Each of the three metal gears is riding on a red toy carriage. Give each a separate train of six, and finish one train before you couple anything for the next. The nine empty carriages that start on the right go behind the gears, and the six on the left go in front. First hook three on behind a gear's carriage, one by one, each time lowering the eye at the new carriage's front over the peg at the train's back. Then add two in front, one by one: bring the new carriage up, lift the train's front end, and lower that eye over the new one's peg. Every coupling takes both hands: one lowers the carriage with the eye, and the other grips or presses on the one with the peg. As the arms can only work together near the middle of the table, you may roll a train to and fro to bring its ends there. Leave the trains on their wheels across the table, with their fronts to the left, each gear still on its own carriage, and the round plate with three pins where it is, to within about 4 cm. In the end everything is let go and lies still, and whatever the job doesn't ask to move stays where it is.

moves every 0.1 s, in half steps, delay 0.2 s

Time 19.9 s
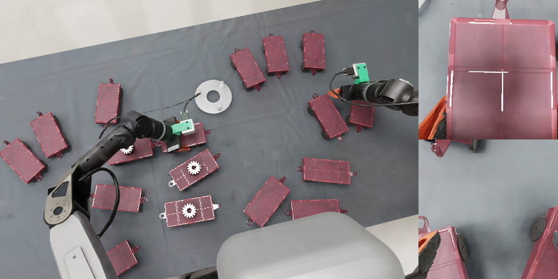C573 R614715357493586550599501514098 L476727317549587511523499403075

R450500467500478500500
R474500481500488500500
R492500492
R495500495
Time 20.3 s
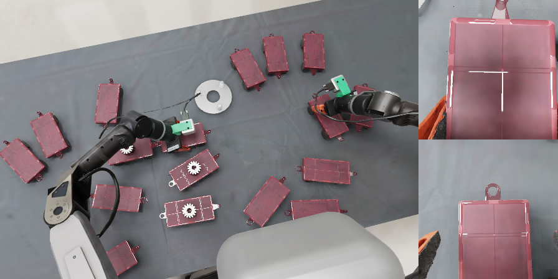C573 R598715346480587546592501539098 L476727317549587511523499403075

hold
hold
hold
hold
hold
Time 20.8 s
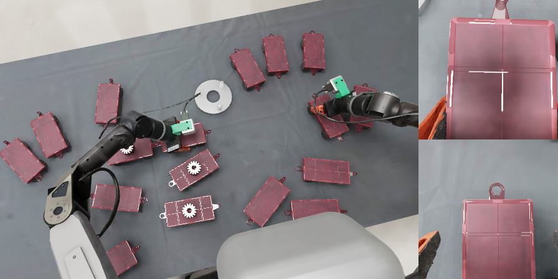C573 R597715345480587546592501540098 L476727317549587511523499403075

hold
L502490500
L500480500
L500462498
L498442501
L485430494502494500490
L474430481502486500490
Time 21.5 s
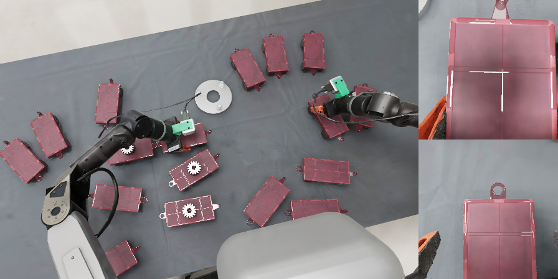C573 R597715345480587546592501540098 L477724317549587510523499403075

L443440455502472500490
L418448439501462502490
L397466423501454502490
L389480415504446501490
